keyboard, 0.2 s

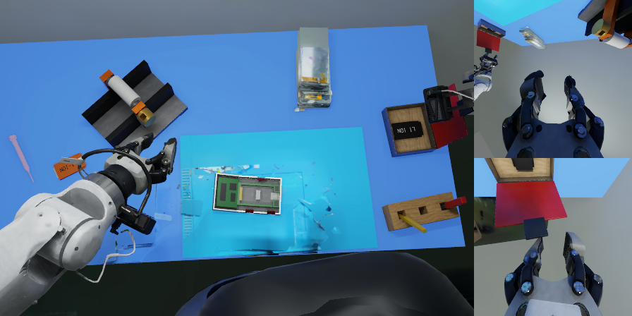R 493 848 364, 21 93 30, -20 -26 94, 40. L -135 760 221, 43 60 67, -89 15 44, 37. Camera 1005, 0 97 25, 100 0 0

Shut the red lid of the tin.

R> a18 r1 s3 j2 L> x2
